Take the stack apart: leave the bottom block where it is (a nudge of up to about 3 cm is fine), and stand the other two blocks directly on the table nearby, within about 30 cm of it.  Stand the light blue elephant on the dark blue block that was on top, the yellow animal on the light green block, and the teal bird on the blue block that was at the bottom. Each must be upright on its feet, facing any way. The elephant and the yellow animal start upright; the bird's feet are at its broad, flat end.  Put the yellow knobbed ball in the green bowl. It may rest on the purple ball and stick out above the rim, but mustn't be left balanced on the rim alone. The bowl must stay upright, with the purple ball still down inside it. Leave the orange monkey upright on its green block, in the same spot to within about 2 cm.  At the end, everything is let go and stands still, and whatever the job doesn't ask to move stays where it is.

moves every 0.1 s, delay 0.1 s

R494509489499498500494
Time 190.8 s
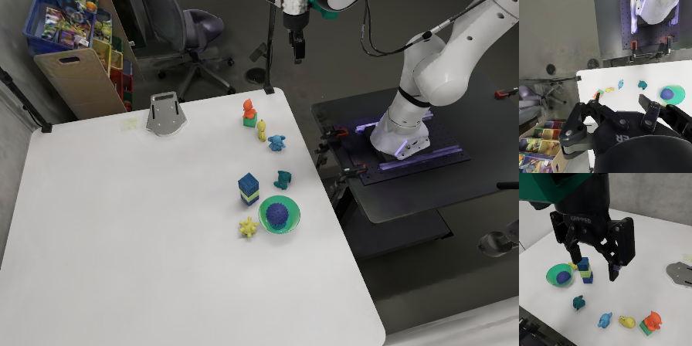C558 R526648454511598516513514402087e635557431

R489518478498495501494
R484526468498493501500
R487522473498494500500
R486522472497494500500
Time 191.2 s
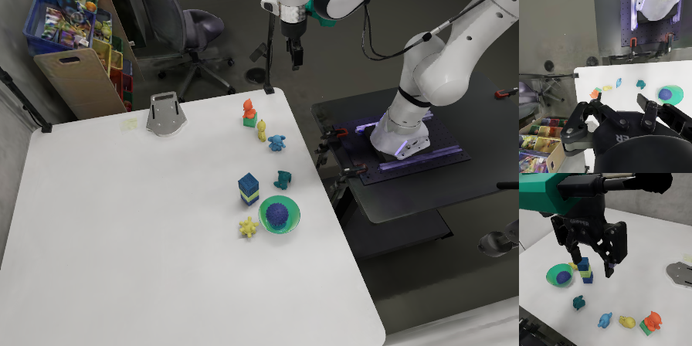C558 R523653448510598516519514403081e633557430

R483523470496494501500
R481526466496493501500
R486520473497495501500
R486521472497494501500
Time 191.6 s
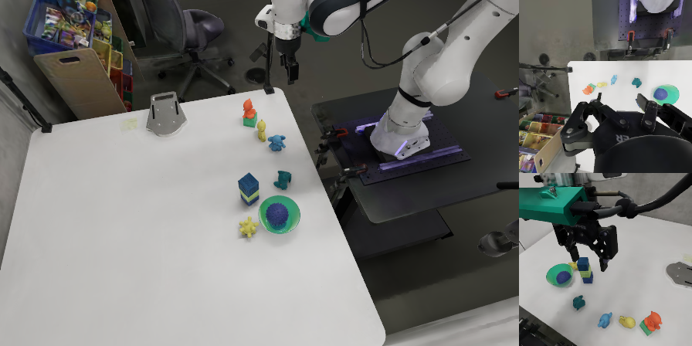C558 R519660439509599515524512404081e628557430

R484522470496494501500
R482526466496492501500
R486520473497494501500
R485522473497493500500
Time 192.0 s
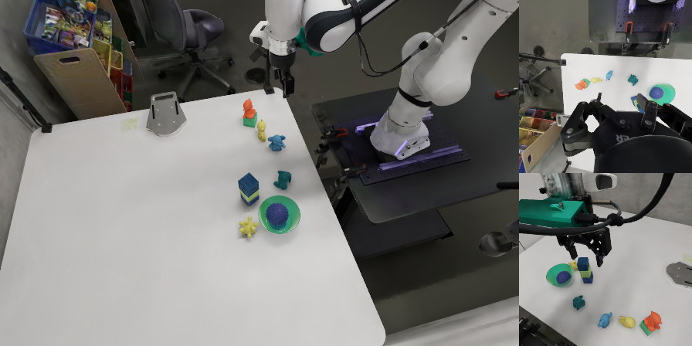C558 R514667430507599513531511405081e621557429

R484523471496493500500
R481525466496492501500
R485519473496494501500
R484520472497493500500
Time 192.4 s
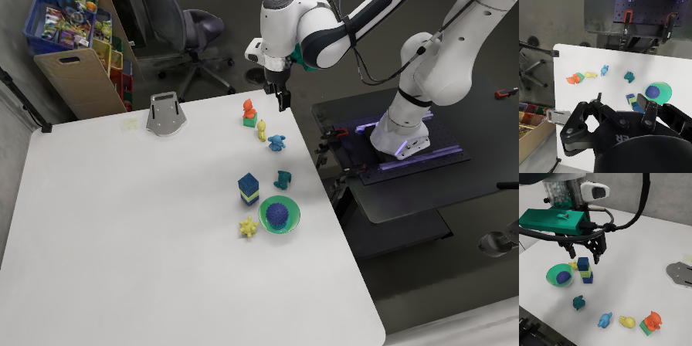C558 R511674423505599511536509407081e616557427

R482521471496493500500
R478524466496492501500
R481518473497494500500
R480520472497493500500
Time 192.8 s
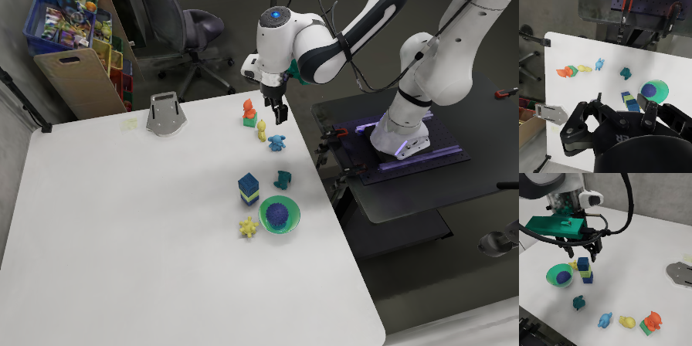C558 R508681415504599510542507409081e609558425

R478521470497493500500
R475524465496492501500
R480518473497494500500
R479520471497493500500
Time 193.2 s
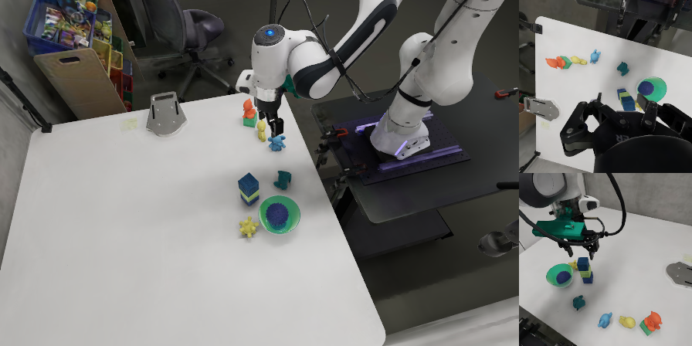C558 R503687407503600508547506412081e602560422

R478521470496493500500
R475524465496492501500
R480519472497494500500
R479521471497493500500
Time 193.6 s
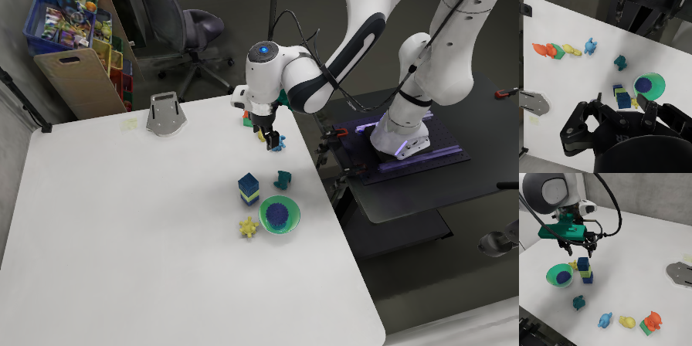C558 R499694399502600506553504415081e594562419

R478522469496493500500
R476523467496492501500
R479519472497494501500
R481518475497494500500
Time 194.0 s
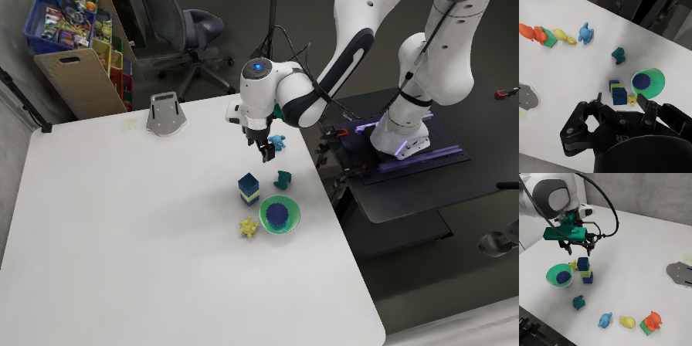C558 R495700391501600504558502419081e587566416

R482515477497495500500
R483513479497495500500
R484511481498496501500
R486509483498496501500
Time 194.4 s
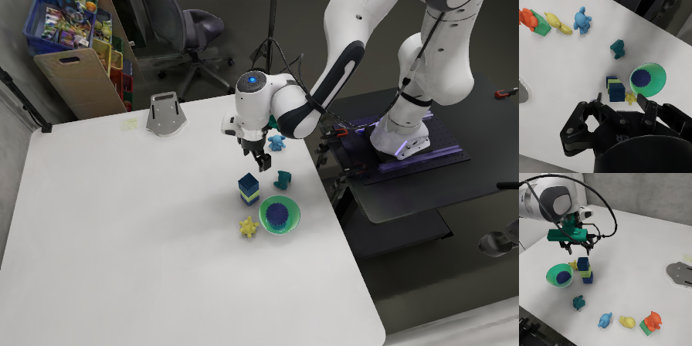C558 R492705386501600502561501421081e582569414

R488507486498497501500
R489506487498497500500
R489505489498497500500
R489505488498497500500
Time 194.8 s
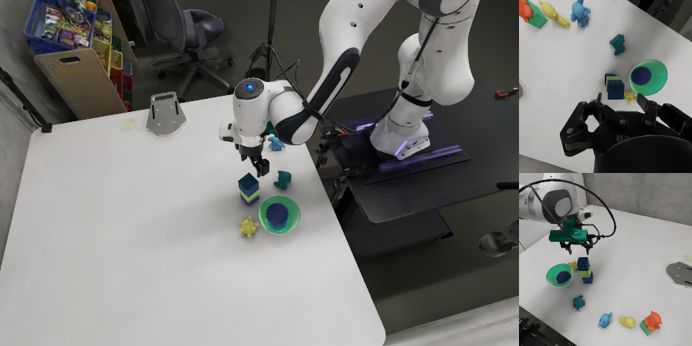C558 R490707383501600502563501422081e580571413

R489505488498497501500
R491503490
R492502492
R494500494
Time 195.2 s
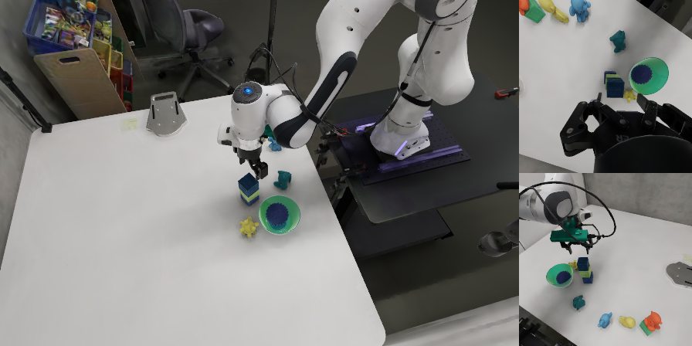C558 R489709381500600501564501423081e578572412

R494499495
R494499495
R494498495
R495499496
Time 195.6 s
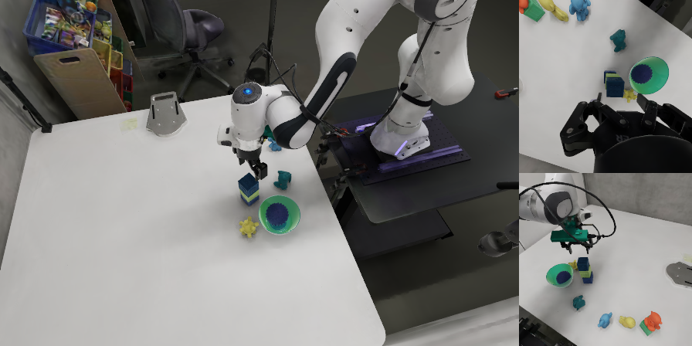C558 R489708381500600501565501424081e578572412

R497500497
hold
hold
hold
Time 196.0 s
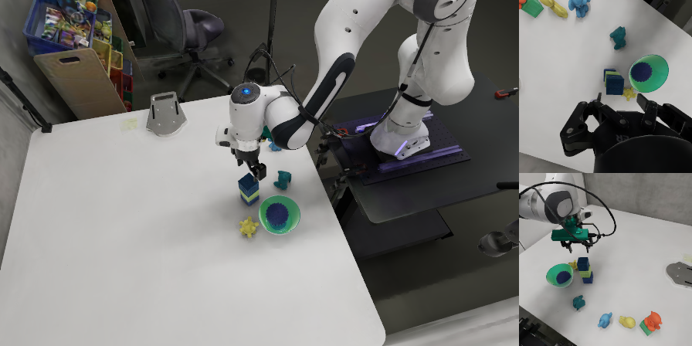C558 R488708380500600500565500424081e577573412

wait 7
R499511501
R498523501500498500500
R498533501
R498539501
R498530500
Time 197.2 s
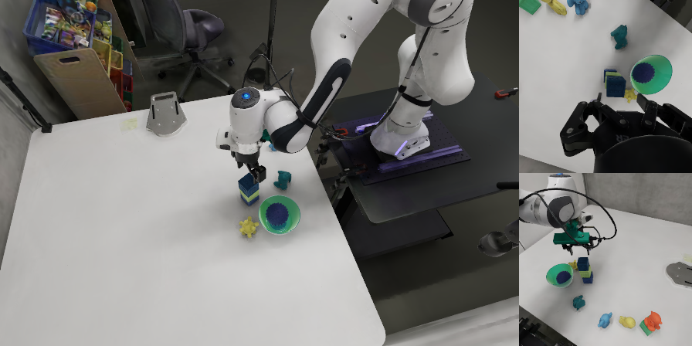C558 R488715380500600500566500425081e574575411

R497526500
R496522500
R496520500
R497514500
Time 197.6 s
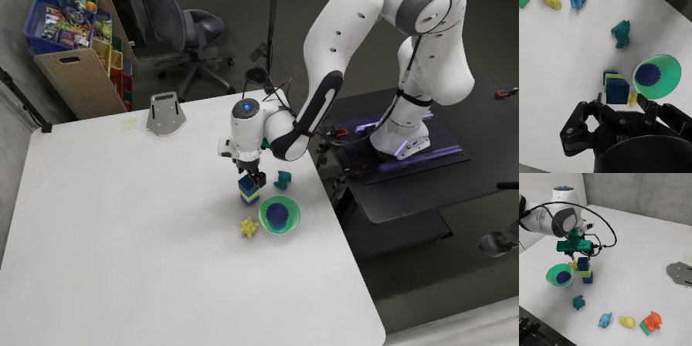C558 R488723380500600500566500425081e570579409

R497513500
R497511499
R497511500
R497512500
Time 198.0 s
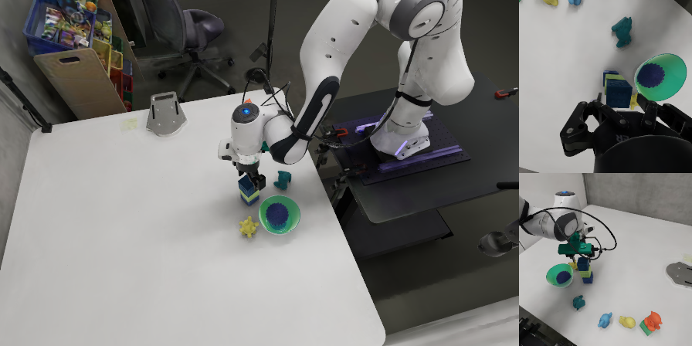C558 R488726380500600500566500425081e568581409

R498512500
R498512500
R498510500
R497507500
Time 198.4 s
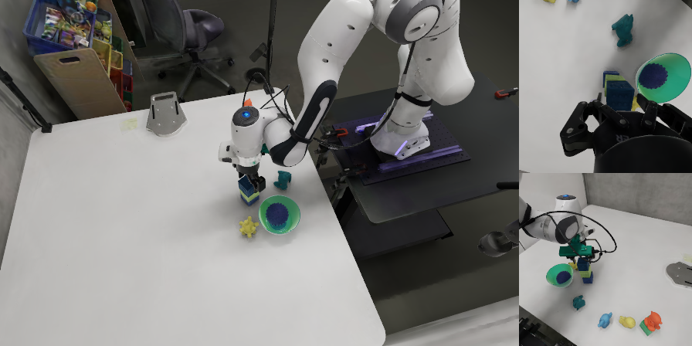C558 R488729380500600500566499425081e567582408

R497504500
R497502500
R498501500
hold
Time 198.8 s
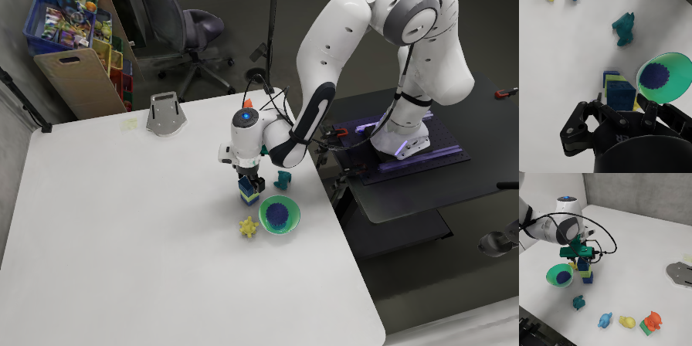C558 R487729380500600499566500425081e566583408

hold
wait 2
R500501500501499500460
R500500500500499500460
R500500500500500500460
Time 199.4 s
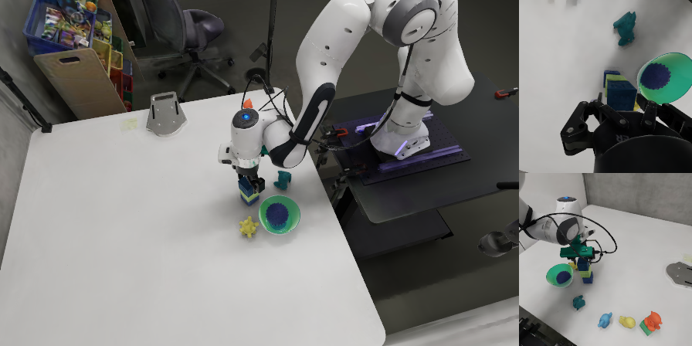C558 R487730380500600500567500426070e566583408

R500499500500500500460
R500499500500500500460
R500500500500500499460
R501500500500500499460
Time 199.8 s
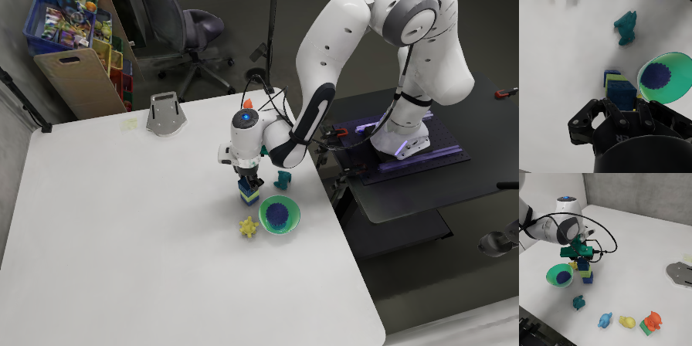C558 R487730380499600500567500426048e566583408

R501500500500500499460
R504488488500499499460
R506476475500498499490
R510476461500497499490
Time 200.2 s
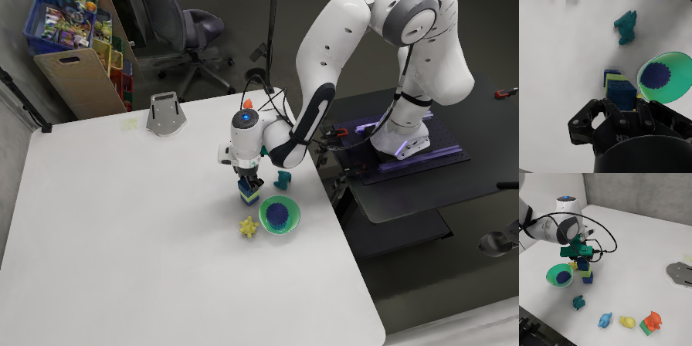C558 R487729378499600500568500427048e566583407

R513478453500496499490
R515483451501497499490
R513488464
R511491466501498499490
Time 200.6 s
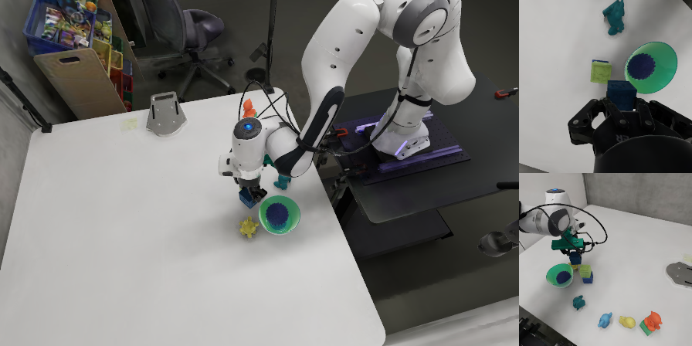C558 R489725363499600499572500430048e568582404

R510492465501498499490
R510493460501497499490
R508495466
R508497463501498499490
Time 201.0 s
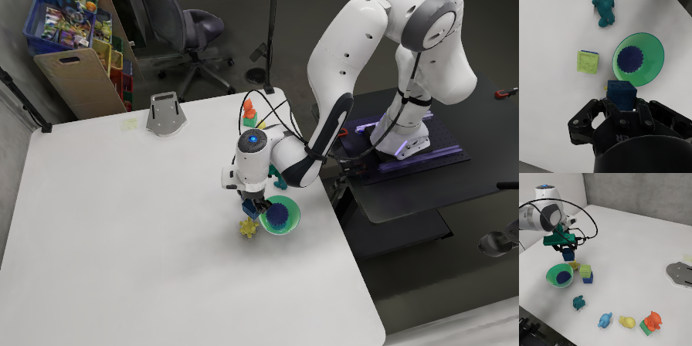C558 R492723352499600499574500433048e570583400

R508498462501498499490
R508499457502497499490
R507499465
R507505463501498499490
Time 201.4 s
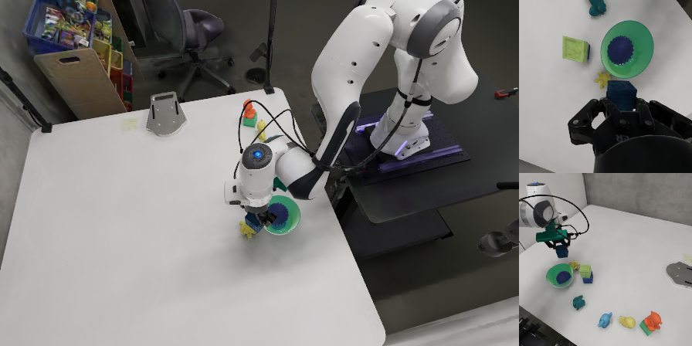C558 R495722340499600499577500436048e570585396

R506511463501497500490
R506516460501496500490
R505514468501497499490
R503523474501497499490
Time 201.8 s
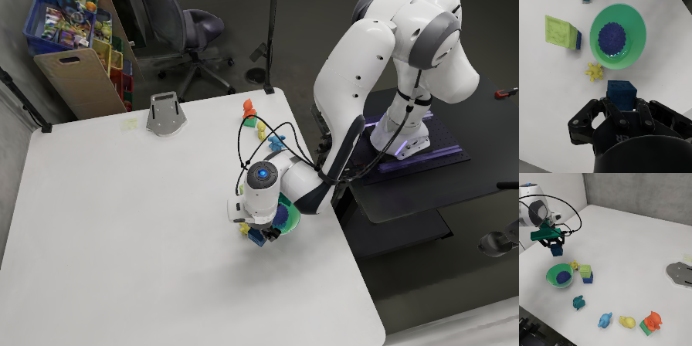C558 R497726330499600499580500440048e569589391

R501532481501497499490
R500540484501497500490
R499534486
R498538488500498500490
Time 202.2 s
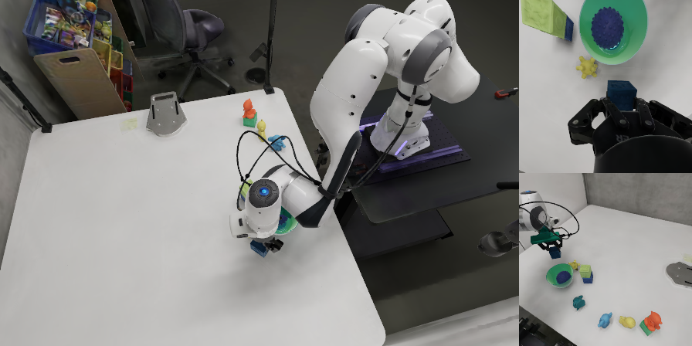C558 R499736326500600500583500444048e566595387

R496537491500498501490
R495535493
R495527494
R495523495
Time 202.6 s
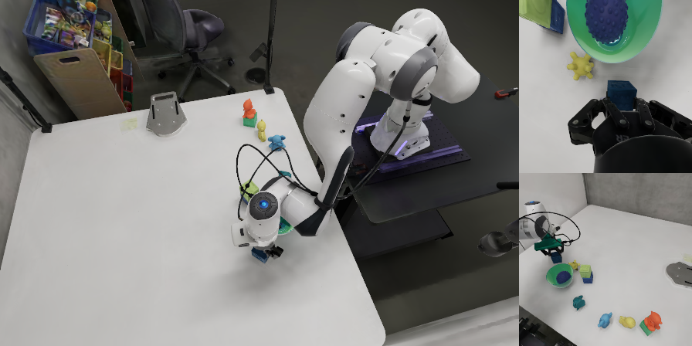C558 R499746325501600500584499445048e563603384

R495519496
R495516496
R495514496
R495512496
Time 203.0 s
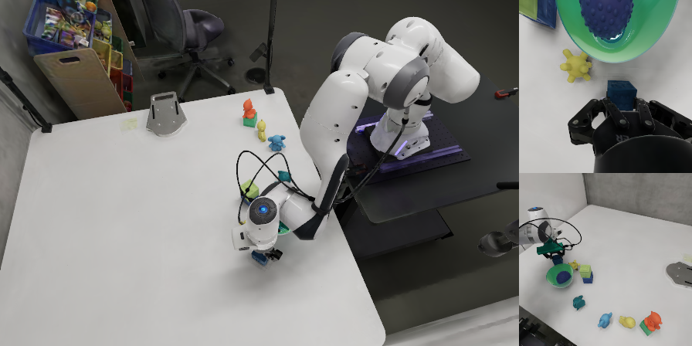C558 R499752324501600500584499445048e561607383

R495509496
R495508497
R496508497
R496508497
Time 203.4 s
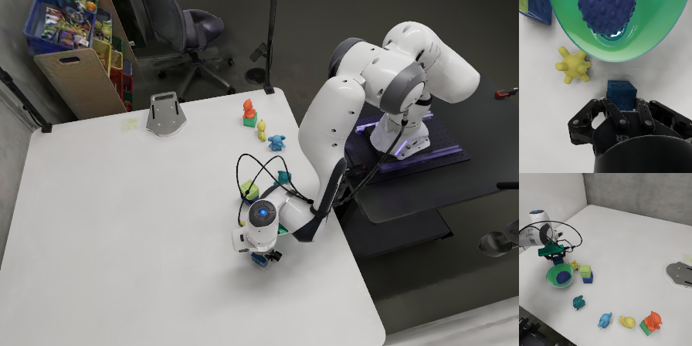C558 R499755324501600500584499445048e560610382

R496507497
R496504497
R496502497
R496501497
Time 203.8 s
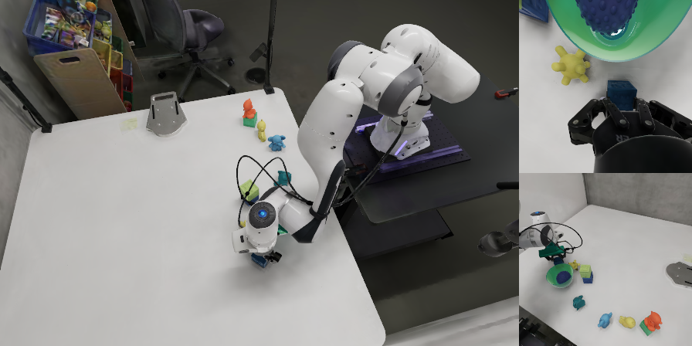C558 R499757324501600500584499445048e560611382

R496501497
R496501497
R496501497
R496501497
R496501497
R496501497500500502530
R496501497500500502530
R496501497500500502530
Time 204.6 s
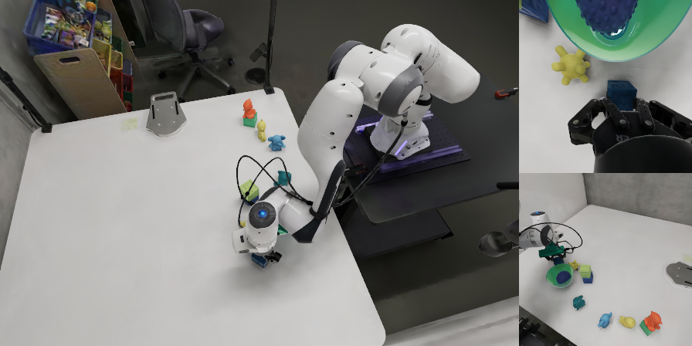C558 R499757324501600500584499445054e560611382

R496501497500500502524
R498500498500500501515
R499500499500500501507
hold
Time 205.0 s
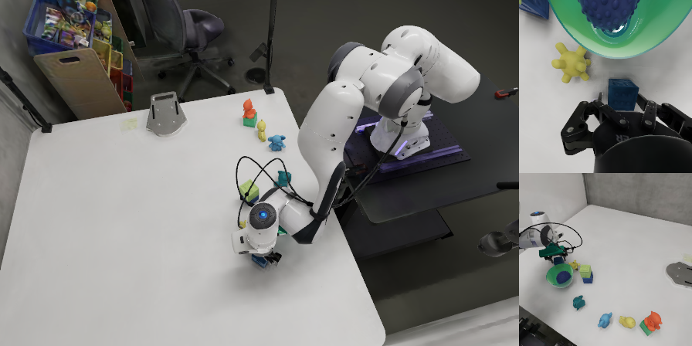C558 R498757323499600500584500446078e561612381

hold
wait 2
R501480500
R501460500
R501448502500494499500
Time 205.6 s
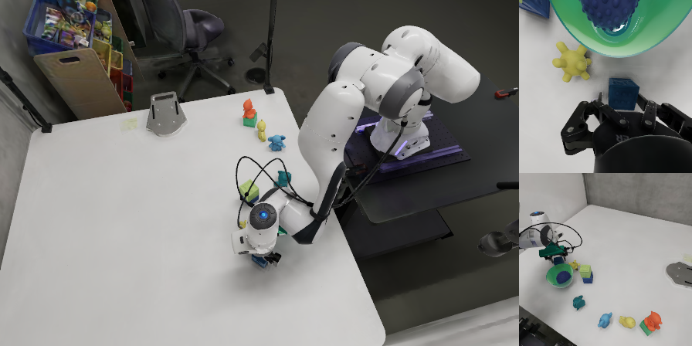C558 R496753322498600499584502446078e561609382

R504442506501488498500
R509448517502480497500
R511456527502474497500
R510465540502471496500
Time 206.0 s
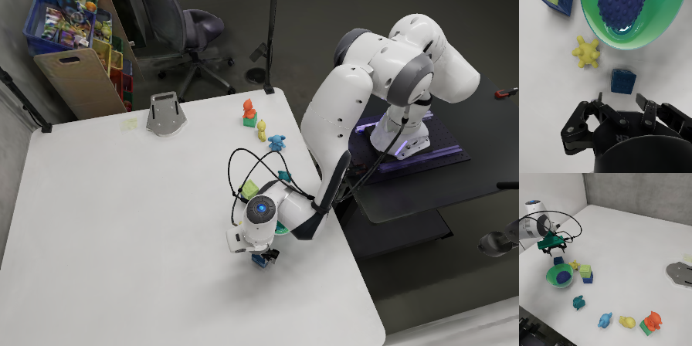C558 R494741322496600499591503458078e562603386

R509470549501470496500
R507474554501471496500
R507477556501472497500
R509480546501477497500
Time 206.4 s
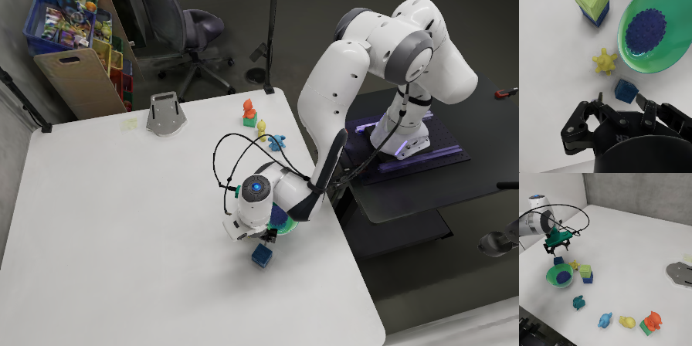C558 R491736336498600500599502483078e562596394

R509481544501476498500
R509482544500474498500
R510484533500479498500
R508484536499478499500
